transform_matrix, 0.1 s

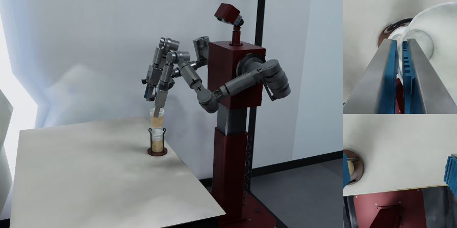R 403 -197 242, 30 6 -95, -15 -98 -11, 74. L 422 15 223, 16 -25 -95, -37 -91 18, 4. Camera 946 1680 857, -32 -88 -34, -94 34 0
right matrix: 0.943 -0.145 0.300 0.403 -0.172 -0.983 0.063 -0.197 0.286 -0.111 -0.952 0.242; gripper: 0.074
left matrix: 0.916 -0.366 0.163 0.422 -0.321 -0.913 -0.251 0.015 0.240 0.178 -0.954 0.223; gripper: 0.004

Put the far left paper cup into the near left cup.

right matrix: 0.943 -0.145 0.299 0.402 -0.171 -0.983 0.064 -0.195 0.285 -0.111 -0.952 0.240
left matrix: 0.920 -0.359 0.159 0.419 -0.315 -0.917 -0.245 0.013 0.234 0.175 -0.956 0.223; gripper: 0.001
